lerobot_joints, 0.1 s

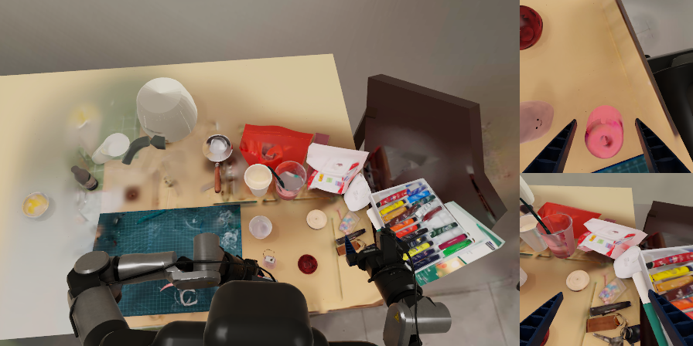R joints 18 -22 -33 -143 122 -70 71, 345 -309 176, 80 23 -56, 27 -96 0, 101. L joints -46 43 -64 -122 -118 -65 -67, 207 -21 30, -10 -49 -86, -98 21 0, 66. Camera 66 -34 1246, 39 2 -92, 5 -100 0
{"right_j1.pos": 18.1, "right_j2.pos": -21.7, "right_j3.pos": -32.8, "right_j4.pos": -143.1, "right_j5.pos": 122.3, "right_j6.pos": -69.9, "right_j7.pos": 71.0, "right_grip.pos": 100, "left_j1.pos": -46.4, "left_j2.pos": 43.0, "left_j3.pos": -63.9, "left_j4.pos": -122.1, "left_j5.pos": -117.8, "left_j6.pos": -64.6, "left_j7.pos": -66.9, "left_grip.pos": 65}

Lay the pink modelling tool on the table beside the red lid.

{"right_j1.pos": 18.1, "right_j2.pos": -21.7, "right_j3.pos": -32.8, "right_j4.pos": -143.1, "right_j5.pos": 122.3, "right_j6.pos": -69.9, "right_j7.pos": 71.0, "right_grip.pos": 100, "left_j1.pos": -47.9, "left_j2.pos": 44.0, "left_j3.pos": -62.6, "left_j4.pos": -124.5, "left_j5.pos": -116.1, "left_j6.pos": -66.3, "left_j7.pos": -68.7, "left_grip.pos": 65}
